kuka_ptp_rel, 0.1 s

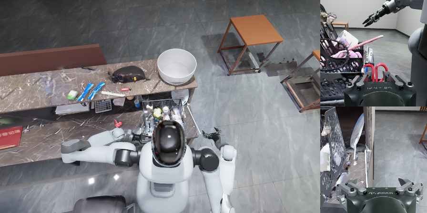R joints -120 72 72 134 20 -33 -37, 306 -351 155, 79 20 -58, 25 -97 1, 102. L joints 68 -10 22 -113 -40 -21 39, 211 88 107, 0 -94 -34, -100 -3 7, 29. Camera -173 28 1382, 48 2 -88, 4 -100 0

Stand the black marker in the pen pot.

L: PTP_REL {A1 0.33, A2 2.68, A3 -0.12, A4 -0.30, A5 -1.66, A6 -1.50, A7 0.42}
L: GRIP(30.2)
